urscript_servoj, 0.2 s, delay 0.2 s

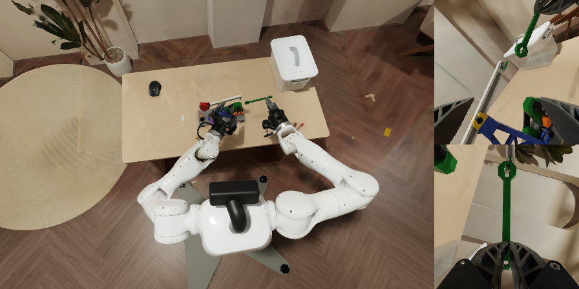R joints -42 -16 14 -111 -28 22 -11, 543 -218 263, 94 31 -11, 2 26 96, 10. L joints 69 -62 -41 -107 4 27 6, 519 -34 213, 85 -49 -19, -49 -61 -62, 85. Camera -32 48 1280, 33 -1 -94, -5 -100 0
servoj([-0.7323, -0.2803, 0.2511, -1.9421, -0.4898, 0.3870, -0.1930]) # right
rq_move(226) # right
servoj([1.2057, -1.0833, -0.7236, -1.8689, 0.0611, 0.4741, 0.0999]) # left
rq_move(2) # left

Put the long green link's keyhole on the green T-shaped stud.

servoj([-0.7129, -0.3179, 0.2507, -1.8977, -0.5246, 0.3691, -0.1849]) # right
rq_move(255) # right
rq_move(0) # left
